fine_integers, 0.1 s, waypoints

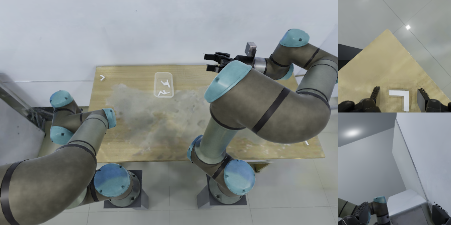R 385 -121 403, 8 99 10, 93 -4 -37, 87. L 225 406 39, -14 -4 -99, 65 75 -12, 56. Camera -153 26 994, 48 -1 -88, -2 -100 0
38518,-12124,40265,-13265,-8230,-10225,8726,22509,40637,3884,-10636,-28237,1268,5565

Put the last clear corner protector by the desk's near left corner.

38539,-12118,40259,-13285,-8283,-10245,8743,22599,40671,5981,-10590,-28264,1177,5603
